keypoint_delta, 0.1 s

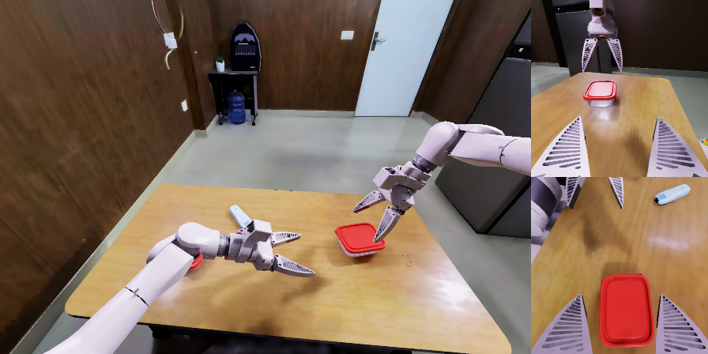R 334 550 491, -42 90 -6, -15 0 99, 119. L 113 571 393, 91 38 15, 16 0 -99, 119. Base. Camera 680, 0 58 81, 100 0 0

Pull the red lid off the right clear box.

R500500500500500500500500500 L500500500500500500500500500 B505500500
